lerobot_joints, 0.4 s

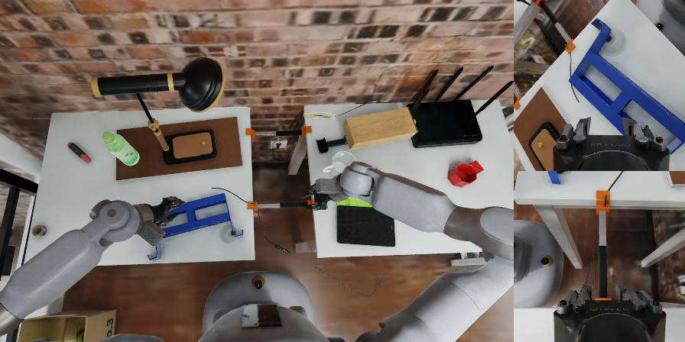R joints 24 36 -95 100 40 -21 -37, 405 -180 32, 2 37 -93, 100 -1 1, 36. L joints 134 4 -78 -126 7 3 51, 375 248 138, 28 -29 -92, -71 58 -40, 50. Camera 168 5 1148, 31 -1 -95, -4 -100 0
{"right_j1.pos": 24.1, "right_j2.pos": 36.5, "right_j3.pos": -94.9, "right_j4.pos": 99.8, "right_j5.pos": 39.7, "right_j6.pos": -21.0, "right_j7.pos": -37.0, "right_grip.pos": 35, "left_j1.pos": 134.4, "left_j2.pos": 4.0, "left_j3.pos": -77.6, "left_j4.pos": -125.5, "left_j5.pos": 7.4, "left_j6.pos": 2.7, "left_j7.pos": 50.9, "left_grip.pos": 50}

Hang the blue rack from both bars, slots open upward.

{"right_j1.pos": 24.1, "right_j2.pos": 36.5, "right_j3.pos": -94.9, "right_j4.pos": 99.8, "right_j5.pos": 39.7, "right_j6.pos": -21.0, "right_j7.pos": -37.0, "right_grip.pos": 36, "left_j1.pos": 139.7, "left_j2.pos": 25.8, "left_j3.pos": -74.0, "left_j4.pos": -128.0, "left_j5.pos": 25.2, "left_j6.pos": 4.1, "left_j7.pos": 58.4, "left_grip.pos": 50}
